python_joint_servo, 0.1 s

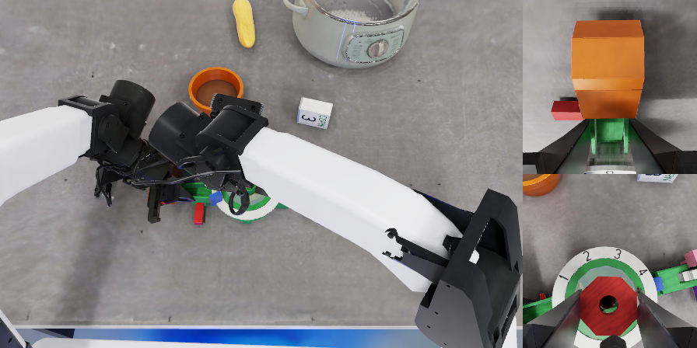R joints 57 119 106 -65 29 66, 320 22 117, 47 -13 -87, -23 -97 1, 40. L joints -17 104 65 -39 29 -111, 318 118 36, 0 -52 -86, 100 3 -1, 27. Camera 4 -1 706, 46 0 -89, 3 -100 2
right.servo_j([0.989, 2.076, 1.851, -1.126, 0.501, 1.150])
right.gripper.move(0.040)
left.servo_j([-0.304, 1.809, 1.134, -0.676, 0.510, -1.938])
left.gripper.move(0.027)

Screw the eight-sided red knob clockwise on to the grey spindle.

right.servo_j([0.988, 2.076, 1.817, -1.086, 0.500, 1.150])
right.gripper.move(0.000)
left.servo_j([-0.304, 1.809, 1.135, -0.677, 0.510, -1.938])
left.gripper.move(0.000)
